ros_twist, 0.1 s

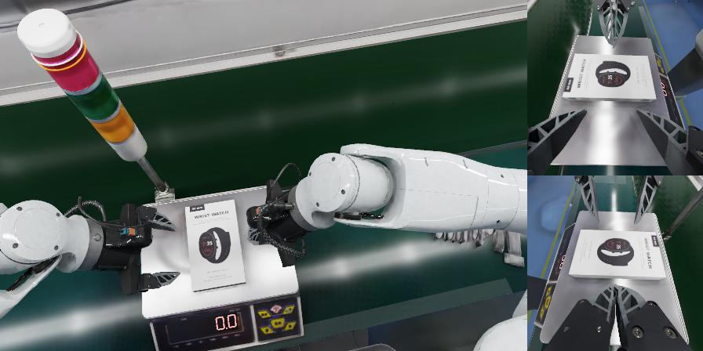R 275 -7 138, 5 56 -83, 100 -3 3, 0. L 280 150 134, 0 -58 -81, -100 4 -3, 79. Camera 106 11 782, 41 -8 -91, -20 -98 0

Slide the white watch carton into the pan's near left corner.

right_twist: {linear: {x: 0.002, y: 0.023, z: -0.030}, angular: {x: 0.00, y: 0.00, z: 0.00}}
right_gripper: {position: 0.000}
left_twist: {linear: {x: 0.000, y: -0.026, z: -0.031}, angular: {x: 0.00, y: 0.00, z: 0.00}}
left_gripper: {position: 0.079}
